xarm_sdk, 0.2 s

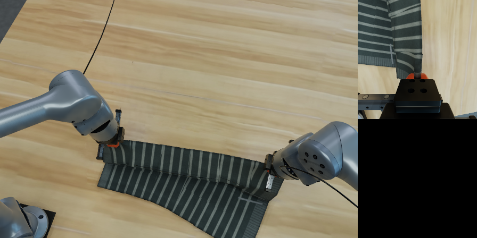R 254 -198 170, 18 -1 -98, 98 -8 18, 12. L 253 213 140, 10 1 -100, 99 14 10, 12. Camera 28 -7 918, 38 8 -92, 20 -98 0
right.set_servo_cartesian([254.4, -198.2, 169.9, 169.8, -0.3, 85.3])
right.set_gripper_position(110)
left.set_servo_cartesian([252.6, 212.5, 140.3, 174.4, 0.1, 97.9])
left.set_gripper_position(111)

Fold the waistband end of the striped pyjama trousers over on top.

right.set_servo_cartesian([269.4, -198.7, 166.9, 170.3, -0.2, 86.8])
right.set_gripper_position(0)
left.set_servo_cartesian([265.6, 212.8, 140.1, 174.4, 0.0, 97.4])
left.set_gripper_position(0)
